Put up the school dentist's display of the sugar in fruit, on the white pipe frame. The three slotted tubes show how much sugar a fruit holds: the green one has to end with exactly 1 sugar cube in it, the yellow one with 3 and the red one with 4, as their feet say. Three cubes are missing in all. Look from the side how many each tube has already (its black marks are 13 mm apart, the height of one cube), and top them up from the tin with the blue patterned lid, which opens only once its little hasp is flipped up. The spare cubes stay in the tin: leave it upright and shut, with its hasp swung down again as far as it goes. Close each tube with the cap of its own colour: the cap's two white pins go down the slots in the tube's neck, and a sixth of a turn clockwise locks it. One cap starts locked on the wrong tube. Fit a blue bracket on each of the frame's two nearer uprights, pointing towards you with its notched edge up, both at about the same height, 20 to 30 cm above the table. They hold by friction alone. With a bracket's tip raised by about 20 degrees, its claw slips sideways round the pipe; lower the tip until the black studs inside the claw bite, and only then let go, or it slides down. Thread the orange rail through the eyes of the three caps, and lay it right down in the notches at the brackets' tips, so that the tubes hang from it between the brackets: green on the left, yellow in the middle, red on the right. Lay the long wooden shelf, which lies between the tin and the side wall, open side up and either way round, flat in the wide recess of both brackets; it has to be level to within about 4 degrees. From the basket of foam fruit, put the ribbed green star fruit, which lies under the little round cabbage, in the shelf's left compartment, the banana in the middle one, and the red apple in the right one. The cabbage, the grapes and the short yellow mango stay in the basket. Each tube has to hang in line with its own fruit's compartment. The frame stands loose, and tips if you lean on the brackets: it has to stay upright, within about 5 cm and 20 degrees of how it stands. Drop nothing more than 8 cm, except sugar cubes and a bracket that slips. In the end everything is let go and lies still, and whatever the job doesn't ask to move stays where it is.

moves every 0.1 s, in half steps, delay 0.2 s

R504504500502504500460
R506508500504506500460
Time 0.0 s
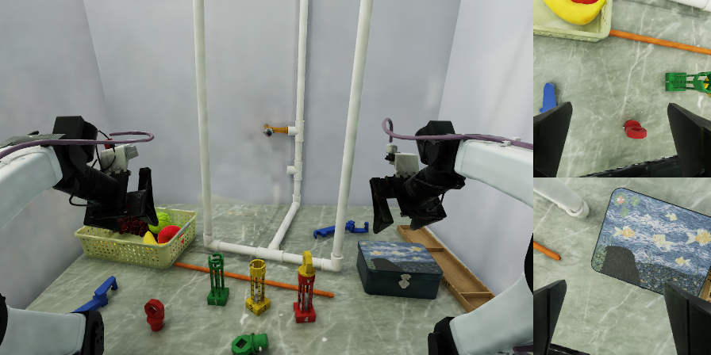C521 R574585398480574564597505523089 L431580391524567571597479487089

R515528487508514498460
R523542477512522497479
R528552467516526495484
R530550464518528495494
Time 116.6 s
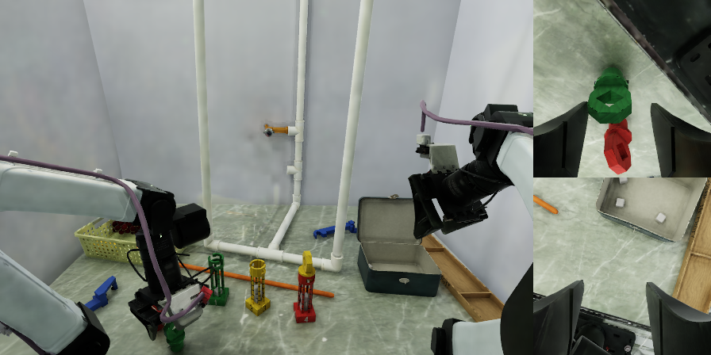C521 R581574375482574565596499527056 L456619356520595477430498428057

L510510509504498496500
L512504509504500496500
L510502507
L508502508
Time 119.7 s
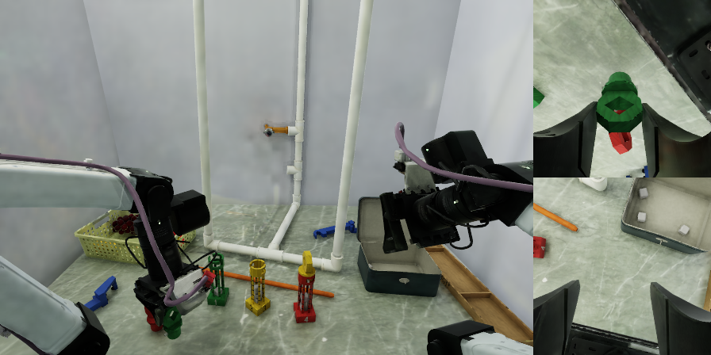C521 R565581374486563577598498519064 L457611356522595480435499424038

R468508508525526511500 L507464512502470498490
R468508508523524513500 L511464515502470498490
R466508508521524513500 L509464518502468498490
R444516499521512511500 L511460521502464498490
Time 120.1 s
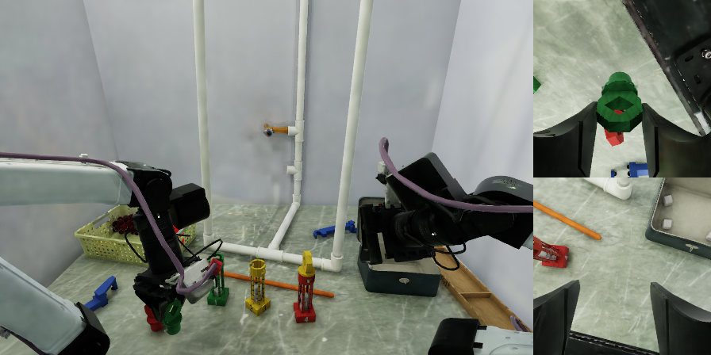C521 R556585372485556582598502517064 L457608357524595482446498416038

R452518500516510507500 L509464522502470500490
R454518502516514509500 L511464523502468500490
R450512502519514511500 L511466525502466502490
R434516495519508513500 L512464531502462502490
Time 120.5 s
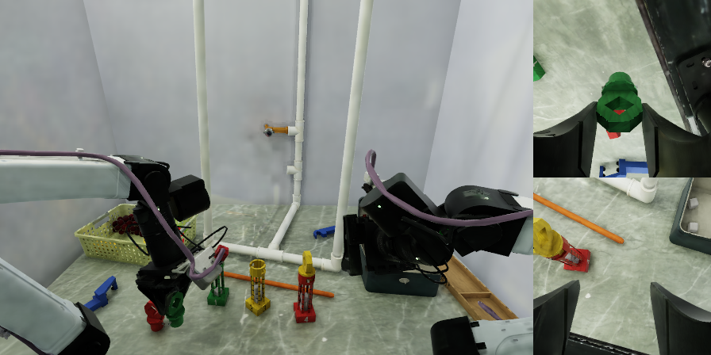C521 R546588370480551583598506520064 L459605358528595486457499410038

R452512498516508509500 L509468528504470502490
R454512502517510511500 L510468532504468502490
R448508503519510513500 L510466532504466502490
R434516497521506511500 L512462537504462500490
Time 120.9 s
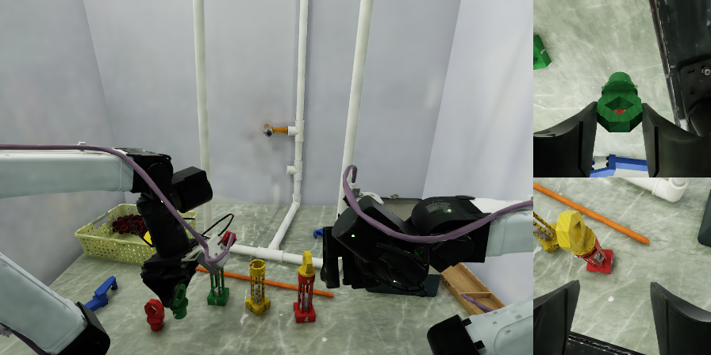C521 R535592367476548584597508523064 L460603360528595489470498405038

R448512499518506507500 L512466533504470500490
R448514503518508507500 L512466533504468500490
R444512503520508509500 L514466535504468502490
R430512501523506511500 L514460541504462500490
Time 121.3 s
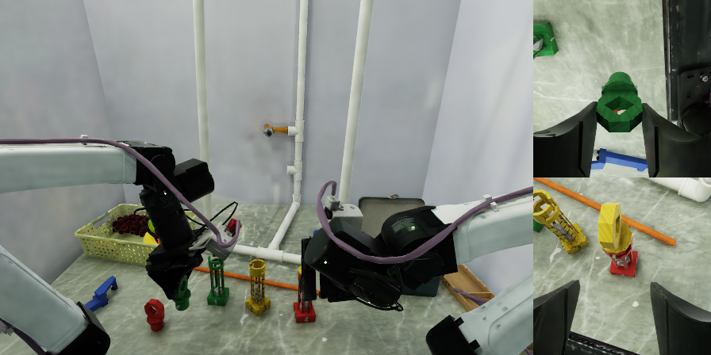C521 R524596365474544586596510525064 L461600363529595492483497401038

R446510503520506509500 L512464537504470500490
R444508507520506509500 L512464537504468500490
R438502509523506511500 L512464537504466502490
R424512508524506507500 L514460541504462502490
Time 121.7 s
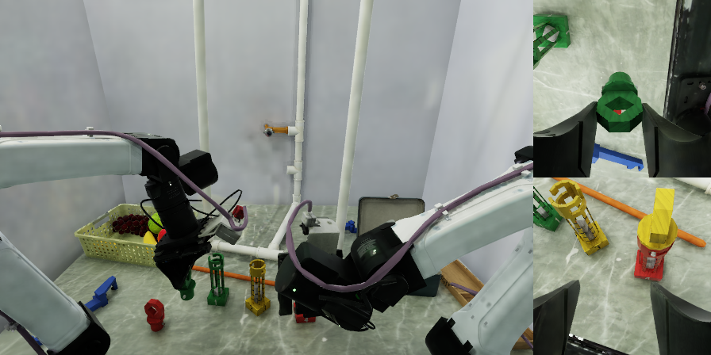C521 R515601364472540587596510526064 L462597366530595496495497400038

R442506505520506505500 L512466535506468502490
R436494511522506507500 L510466538506468502490
R429486516522506509500 L510464538504466502490
R415494518526506507500 L514458545504462500490
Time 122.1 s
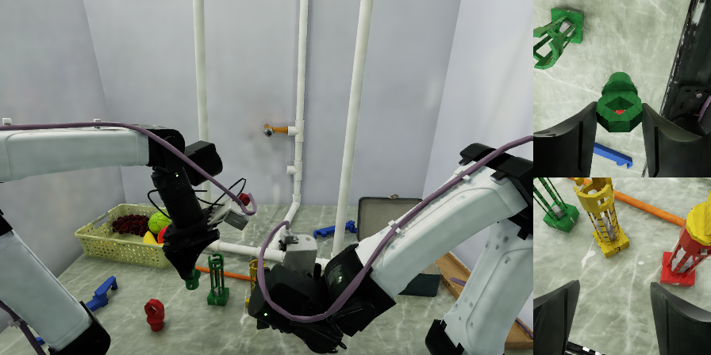C521 R505607364471536589596510527064 L464594370529596500509497400038

R439494515522506503500 L512464537506468500490
R441494523524508503500 L510466536506468500490
R437490529524510503500 L510466536506466502490
R426498536526510501500 L514460543506462500490
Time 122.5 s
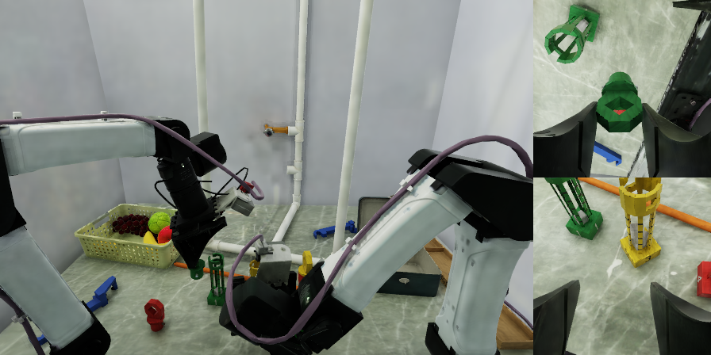C521 R494610365470529591595510528064 L466591374528596504524497403038

R426508546528512499500 L516458549506456500490
R437506553528514499500 L514460547506454500490
R445498553526516499500 L512462543504456500490
R456492548524514501500 L510464542506456500490
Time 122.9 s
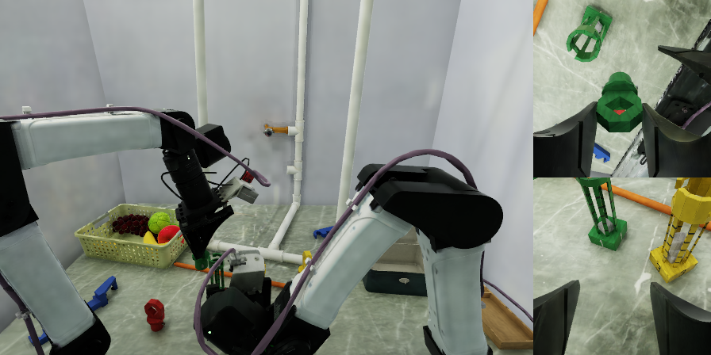C521 R482615368470523593595507529064 L468587378527596509537498407038

R468488544522514501500 L508468540506458502490
R482492541520514499500 L508470536506460502490
R492492532516512497500 L506474532506468500490
R499496526512512497500 L506476532506464500490
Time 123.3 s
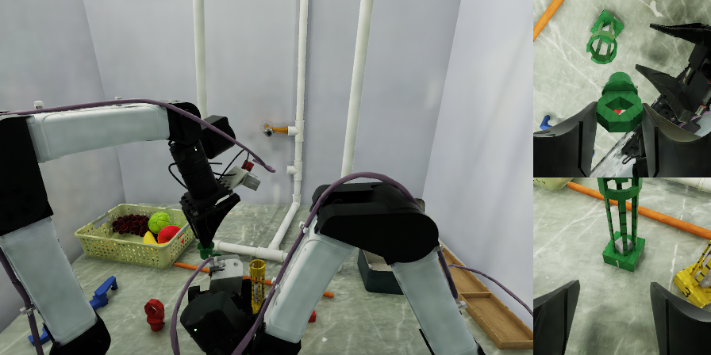C521 R474618375473513595596504527064 L470584382524596514555498416038

R505498520508510496500 L508476532508462500490
R507504518506510496500 L510476536508460500490
R509504516504510494500 L508478532508468500490
R509504512504510494500 L508484532508464498490
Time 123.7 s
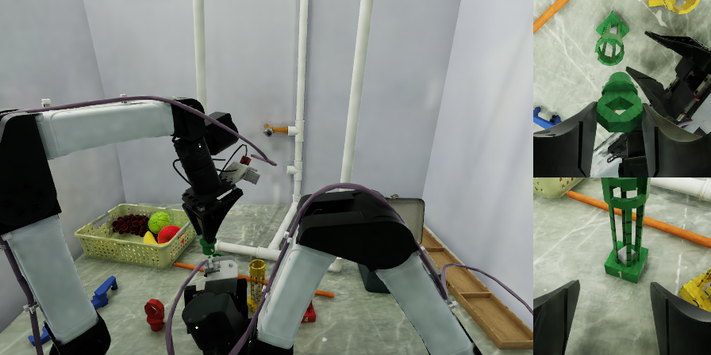C521 R473618377474510596597503526064 L471583384521596517566499425038

R508500510504510496500 L507486530510460498490
R510502507504508494500 L507490528510464500490
R510502507504508494500 L507494526510470500490
R510502507504508494500 L507492526510480500490
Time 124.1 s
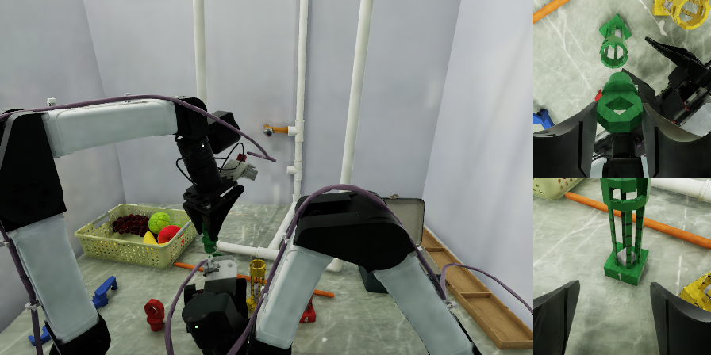C521 R472618378475510596597503525064 L471583385518596519577498436038

R510502507502508496500 L507492526510486500490
R506500506502506498500 L509492524510492500490
R504500504 L509492524510494498490
L509490524510496498490
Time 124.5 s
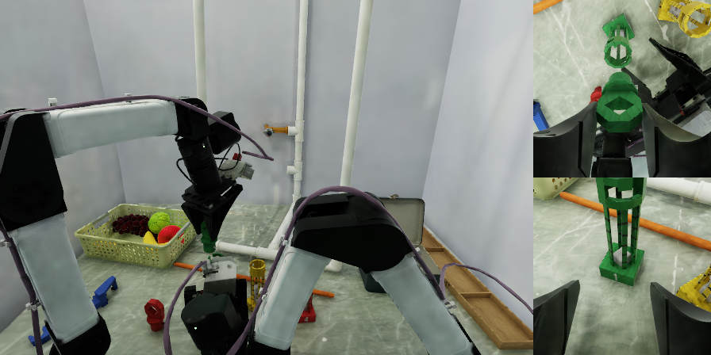C521 R474618378478509597597501522064 L471583386516597520581499441038

L509490524510496498490
L509490522508496498490
L507490518508496498490
L507490512506498498490
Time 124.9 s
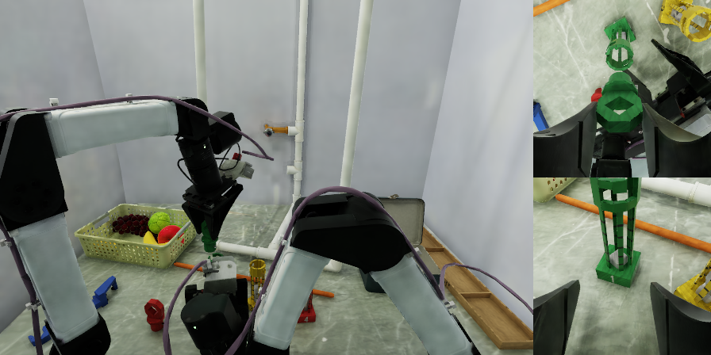C521 R474618379479509597598500521064 L471584387516596522582500442038

L502490508
L502494502
hold
hold
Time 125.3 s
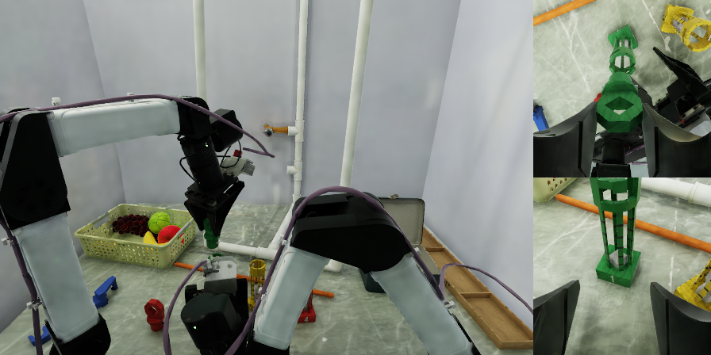C521 R474618379479509597598500521064 L472582389516595525582501443038

hold
R498500506 L500506498502504498490
R499500512500502500500 L500512498504506498490
R495500522502504500500 L500522496508512494490
R493500530502506500500 L496534492510516492490
R492500534502508500500 L496534490510516494490
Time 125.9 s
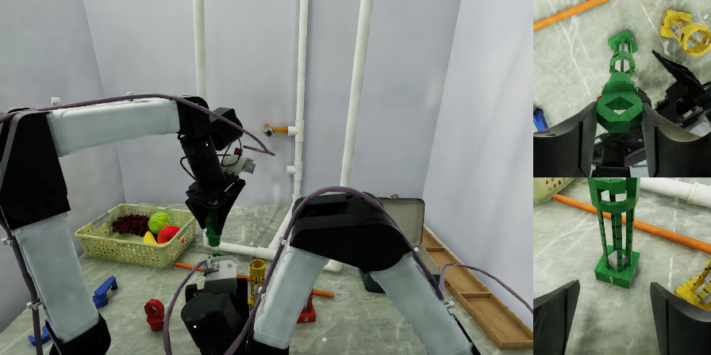C521 R474619380480509598598500520064 L473583390518595526582501443038

R492496534502508502500 L500528496510514494490
R492494534504508502500 L504522500506510494490
R493496530504508502500 L502522500504508496490
R497498522502506502500 L500516496502506498490
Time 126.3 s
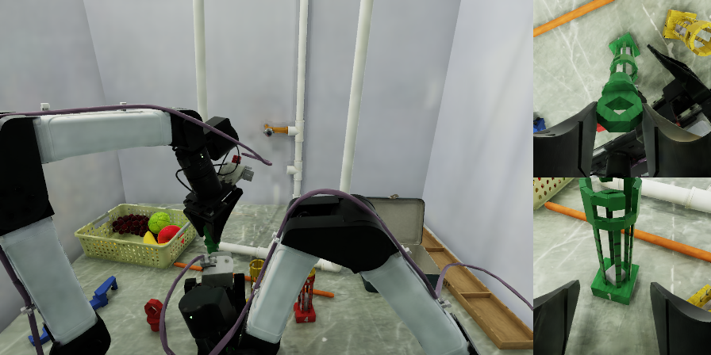C521 R473619385484508598599500516064 L472587389520593529580502440038

R497496520 L500510494500506498490
R497492518502504502500 L498506492500506498490
R495494518502504502500 L496506490500506498490
R497496518 L496506490498506498490
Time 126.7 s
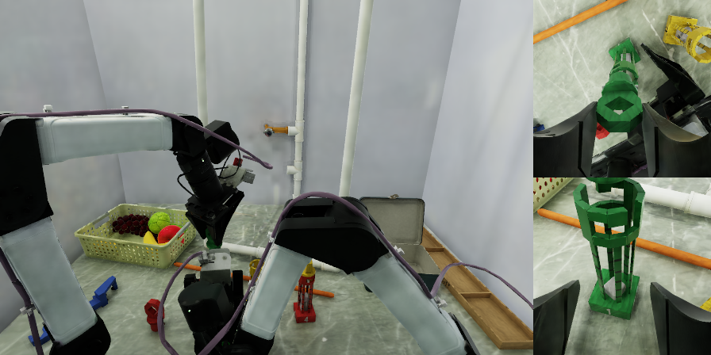C521 R472619389487507599599499513064 L472589390521593530579502439038

R497498516502504502500 L496506490498506498490
R497496516502504504500 L498506490
R495494512 L500504490
R498494508 L502502494
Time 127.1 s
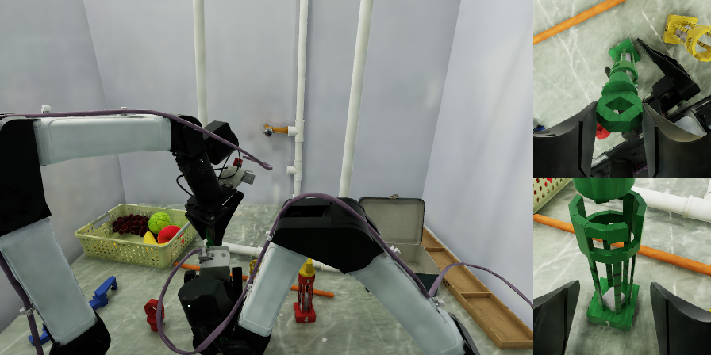C521 R472620392489506599599499511064 L472589389522593530578502438038

R498494504
R498494502
R498494502
R498496502
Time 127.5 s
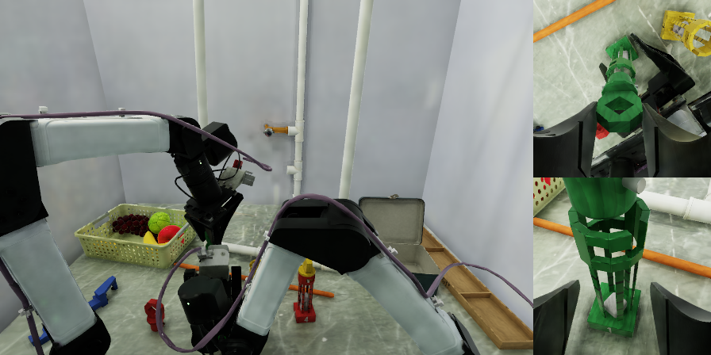C521 R472620393490506599599499510064 L472590388523593529577501436038

R500496502
hold
hold
hold
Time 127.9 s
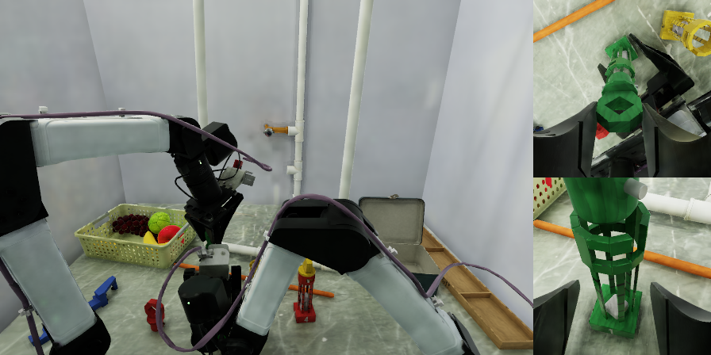C521 R472619393490505599599500510064 L472590388523593529577501436038

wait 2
L500500500504496498490
L498500500508492494490
L498500500510490492490
L496498502511486489490
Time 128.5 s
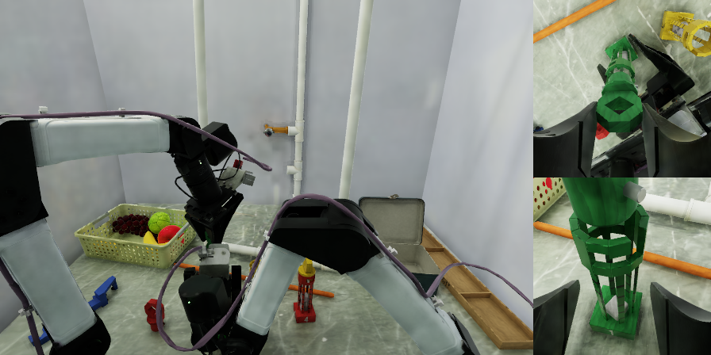C521 R472619393490505599599501510064 L472590388524592530577500437038

L500496506510488492490
L500498508506490496490
L500500508504494498490
L498502506
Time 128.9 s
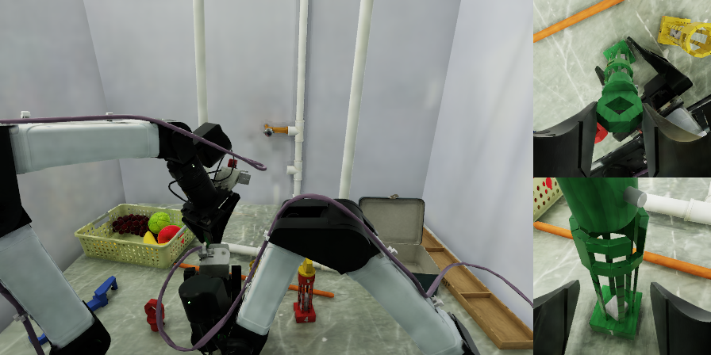C521 R472619393490505599599501510064 L472589388527590534579499439038

L498502506
L496502504
L496500504
L496500502
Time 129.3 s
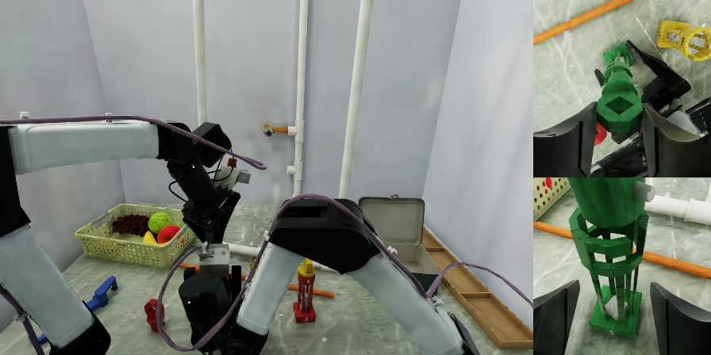C521 R472619393490505599600501510064 L473590388528590534580498440038

hold
hold
hold
hold
